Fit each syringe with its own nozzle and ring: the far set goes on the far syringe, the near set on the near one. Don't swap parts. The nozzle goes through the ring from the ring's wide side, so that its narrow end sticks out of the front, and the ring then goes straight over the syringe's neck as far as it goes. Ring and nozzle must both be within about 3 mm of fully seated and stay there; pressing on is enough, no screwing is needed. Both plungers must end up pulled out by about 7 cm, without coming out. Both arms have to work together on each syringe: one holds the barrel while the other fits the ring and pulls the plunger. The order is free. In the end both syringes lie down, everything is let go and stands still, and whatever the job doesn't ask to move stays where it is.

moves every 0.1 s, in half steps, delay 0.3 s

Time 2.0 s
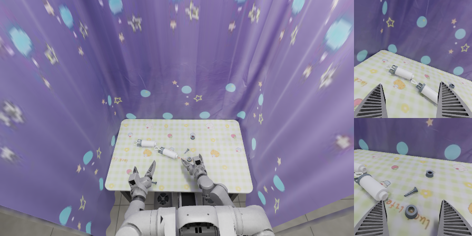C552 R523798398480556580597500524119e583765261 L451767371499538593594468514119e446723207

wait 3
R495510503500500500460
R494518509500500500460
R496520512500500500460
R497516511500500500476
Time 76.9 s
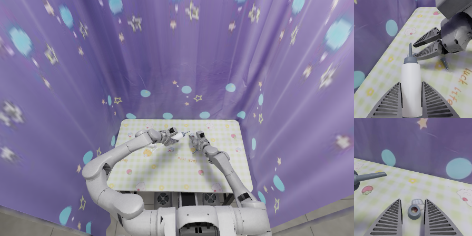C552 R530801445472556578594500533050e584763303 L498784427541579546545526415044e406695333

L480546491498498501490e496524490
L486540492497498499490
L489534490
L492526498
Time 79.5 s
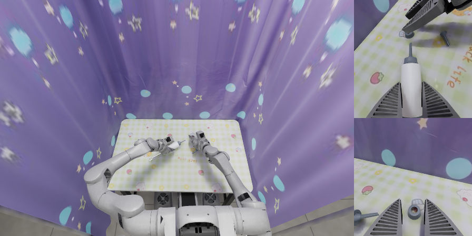C552 R530801445472556578594500533050e584763303 L491807423538582542546523414044e406703331

L502508496
L501508497
L501508497
L501508497
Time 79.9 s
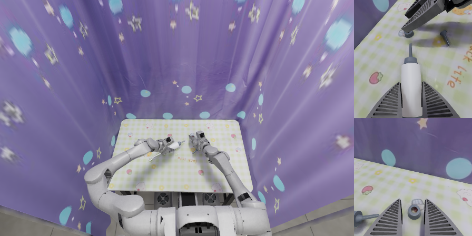C552 R530801445472556578594500533050e584763303 L491808423538582542546523414045e407704331

L501508497
L498508497
L498506497
L498506497
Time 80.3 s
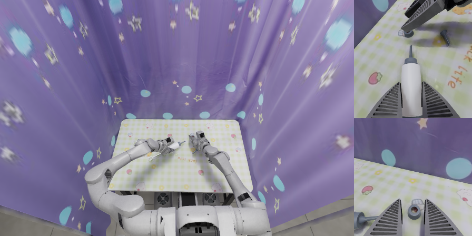C552 R530801445472556578594500533050e584763303 L492808423538582542546523414045e407704331

L498504497
L498504497
L498504497
L498504497
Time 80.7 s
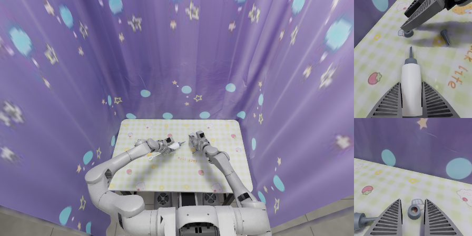C552 R530801445472556578594500533050e584763303 L492809423539582542546523414045e407704331

L498504497
L498504497
L498504497
L498504497
L498504497
L498504497
L498504497
L498504497
L498504497500500500518
L498504497500500500518
L500500500500500500512
L503498498
L503500498
L503500498
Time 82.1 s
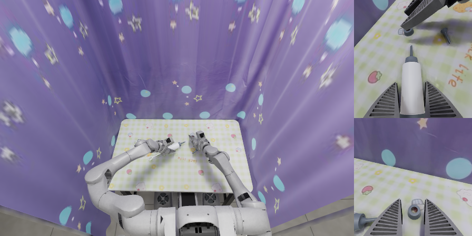C552 R530801445472556578594500533050e584763303 L491809423538582542546523414060e407704331

L503500498
L500482493
L497466488
L493442488
L487428487
L485426488
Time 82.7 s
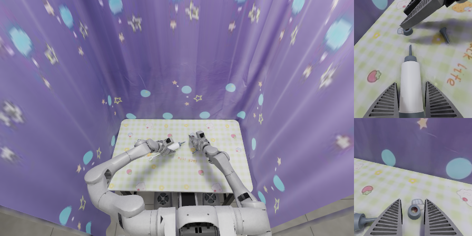C552 R530801445472556578594500533050e584763303 L491808422538583542546523414062e406703330

L485432488
L494458494
L500482500
L503492501
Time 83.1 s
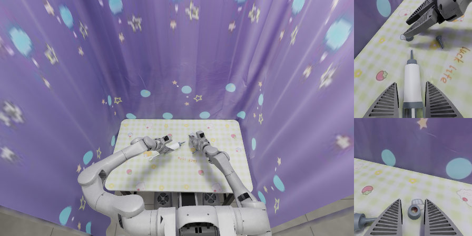C552 R530801445472556578594500533050e584763303 L488796419538583542546522414062e402698327

L504492500
L504492500
L503494501
hold
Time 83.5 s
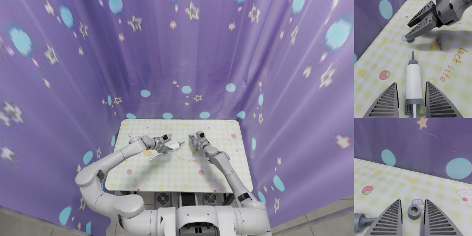C552 R530801445472556578594500533050e584763303 L487793418538583542546523414062e401696325

hold
hold
hold
R500506504
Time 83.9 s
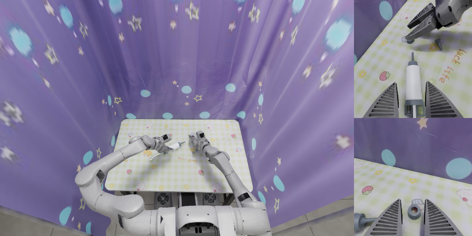C552 R530801445472556578594500533050e584763303 L488793418538582542546522414062e401696325

R501514509
R497514511
R496514509
R496510509
R495508508
R495508503
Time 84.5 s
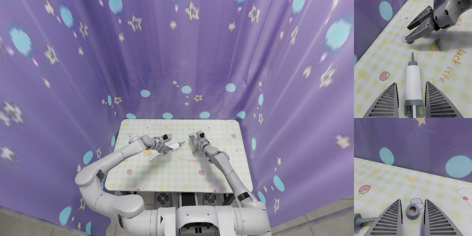C552 R531803447472556578594501533050e584763304 L488793418538582542546522414062e401696325

R496508500
R494510499
R494512499
R495512496
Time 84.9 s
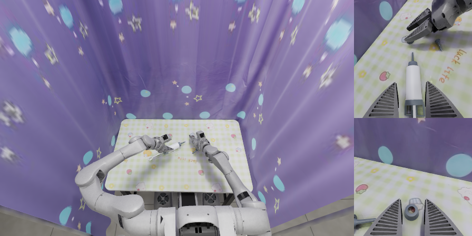C552 R531805448472556578594501533050e584763305 L488793418538582542546522414062e401696325

R495510496
R495512496
R496510498
R495510496
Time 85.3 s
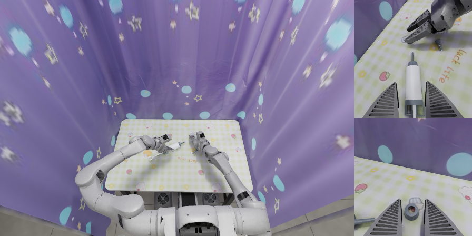C552 R531806448472556578594501533050e584763304 L488793418538582542546522414062e401696325

R495510496
R495510496
R495510496
R495510496
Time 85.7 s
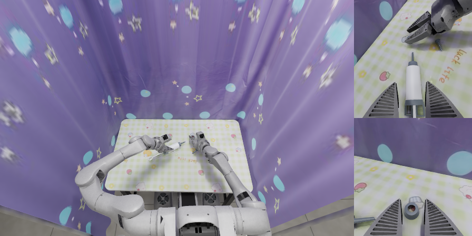C552 R531807448472556578594501533050e584763304 L488793418538582542546522414062e401696325

R495512496
R495508496
R495508496
R495510496
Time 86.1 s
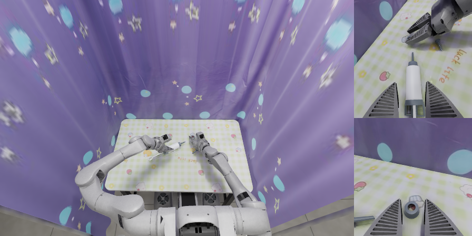C552 R531809448472556578594501533050e584763304 L488793418538582542546522414062e401696325

R495510496
R495506496
R495504496
R495504496
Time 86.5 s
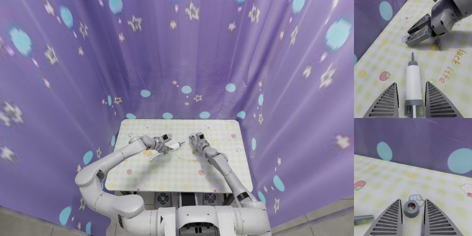C552 R531810448472556578594501533050e584763304 L488793418538582542546522414062e401696325

R495504496
R495504496
R496502498
hold
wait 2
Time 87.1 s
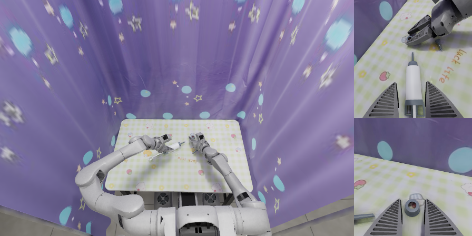C552 R530810448472556578594500533050e584763304 L488793418538582542546522414062e401696325

R500500500500500500460
R500500500500500500460
R500500500500500500467
R500500500500500500470
R500500500500500500470
R500500500500500500470
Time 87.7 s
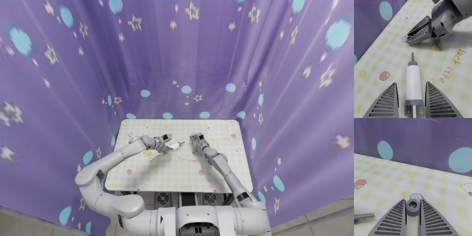C552 R530810448472556578594500533031e584763303 L488793418538582542546522414062e401696325

hold
R500498500
R500486500
R500474500
R503470501
R506470506
R506480506
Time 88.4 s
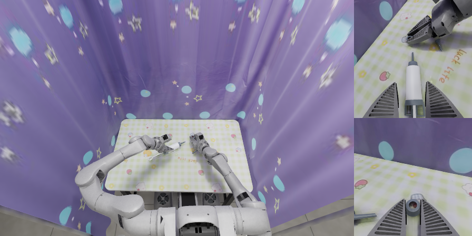C552 R530809447472556578594500534031e584763304 L488793418538582542546522414062e401696325

R506488506
R505492504
R505494504
R505494504
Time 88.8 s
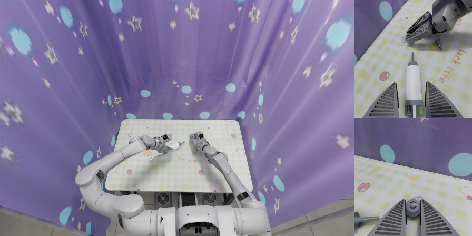C552 R529806447472556578594500534031e584763304 L488793418538582542546522414062e401696325

R503496505
R502496503
hold
hold
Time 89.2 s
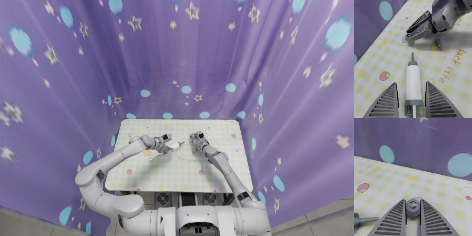C552 R530805448472556578594500534031e584763304 L488793418538582542546522414062e401696325

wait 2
R479490492501498509490e497502492
R429454474502494534490e491510470
R379398451506490567490e481518439
R376332434512492591490e474522413
R424274427519498606490e471520390
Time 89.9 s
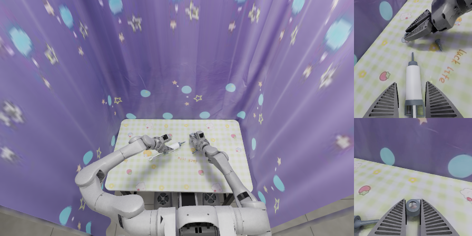C552 R527802447468554578594506534031e583763302 L488793418538582542546522414062e401696325

R506242430525506607490e471512382
R588246433529514600490e471504382
R639284436529520584490e474498391
R649344444524522561490e480492411
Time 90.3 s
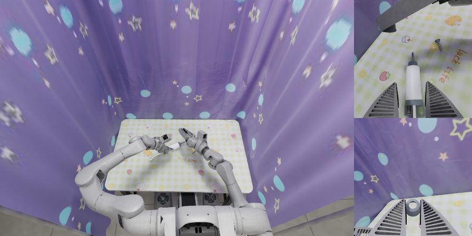C552 R509763436442514580571557541031e579766287 L488793418538582542546522414062e401696325

R607412459515516535490e487494442
R546468479507508515490e495496473
R510496494
hold
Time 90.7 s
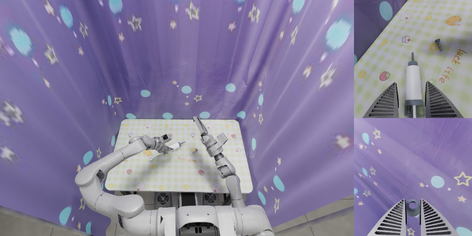C552 R534722425456470585540578548031e575766270 L488793418538582542546522414062e401696325

R495500496
R495500496
R495500496
R496500498
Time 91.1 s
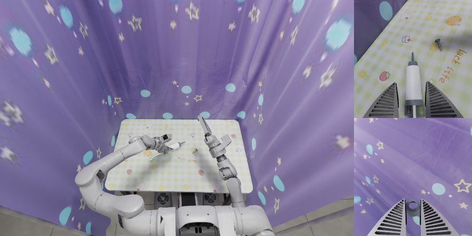C552 R538720424460467585538579548031e574766267 L488793418538582542546522414062e401696325

hold
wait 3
L518490496495494496483
L537480491492488491482
L558484487489486486492
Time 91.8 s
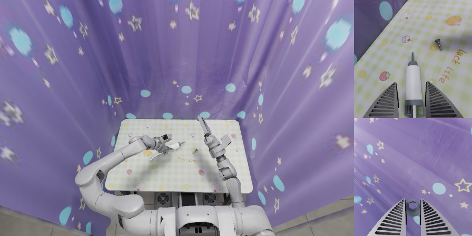C552 R538720423460467585538579549031e574766267 L488793418538582542546522414062e401696326

L569496485487484482500
L564502486487484482500
L566508489489488486500
L571510493488490489500
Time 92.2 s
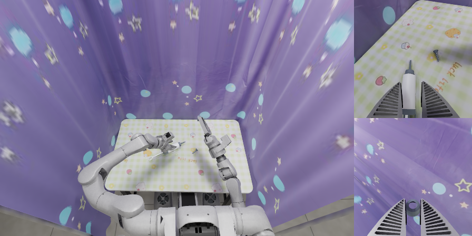C552 R538720423460467585538579549031e574766267 L496788417541581541554514417043e403697328

L579510495488490489500
L552506496493494493500
L553510498493498497500
L563512503491498501500
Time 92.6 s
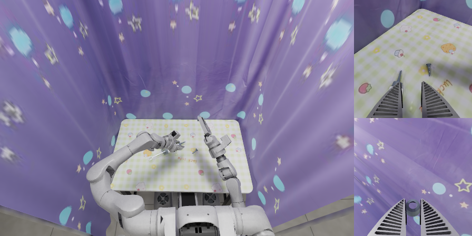C552 R538720423460467585538579549031e574766267 L509789416545580539563502422043e409703333

L579510505488500500500e566498556
L552504503494500499500e539486537
L546498514496502505500
L550504516494504509500
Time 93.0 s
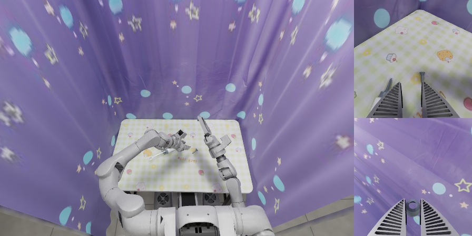C552 R538720423460467585538579549031e574766267 L520791416545582535565496424043e417707340

L557504512492504510500
L545504507494504509500
L534504505496504505500e547460530
L525508503496502505500e538456523
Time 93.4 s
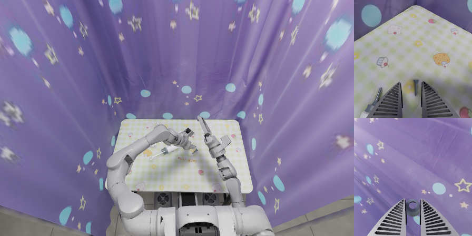C552 R538720423460467585538579549031e574766267 L529793418542585530564496423043e428704349

L521496515499500506500
L519500512
L514506503498502504500
L510510501e526472512
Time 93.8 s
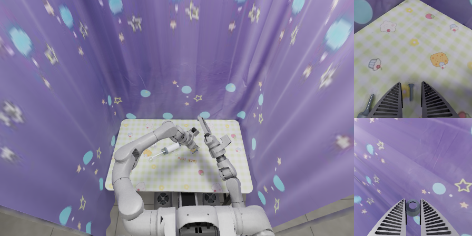C552 R538720423460467585538579549031e574766267 L535795418538589526563496422043e438698354

L509508504498502504500e526468512
L515496512
L513500509499500503500
L508504505
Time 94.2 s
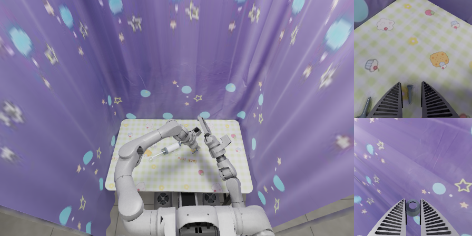C552 R538720423460467585538579549031e574766267 L537797418536590524562496422043e443695356

L502502503e512482504
Le504484502
L504492507
L504496502
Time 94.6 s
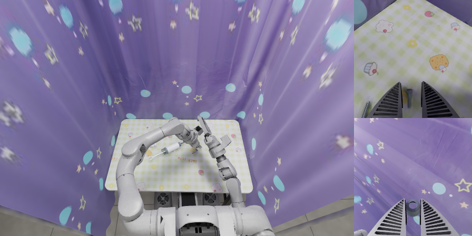C552 R538720423460467585538579549031e574766267 L539798419535591523562496422043e447692358

L503498501
hold
hold
hold
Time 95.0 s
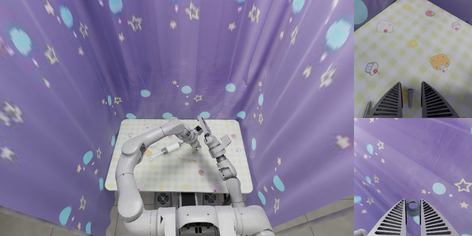C552 R538720423460467585538579549031e574766267 L539797420534591524562497422043e447691358

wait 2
R500500500489490521490 L497512499500502500500
R500500500479484539490 L493520497500504500500
R502502503481486538490 L489522502501504502500
R501498502483486534490 L494522501
R504500502482486535490 L497520502
R504498502483488534490 L499520503
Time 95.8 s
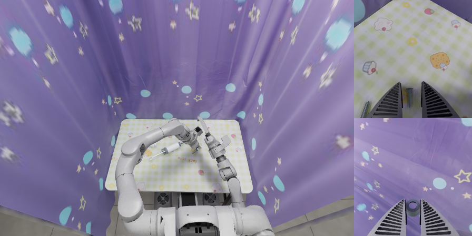C552 R537720423459467585520588544031e572766267 L538800419535591523561496421043e447691358

R504498502486490527490 L499518503e506496501
R504498502488490526490 L499516503e506496501
R504498502486490527490 L501508506
R504500502488490526490 L502510503
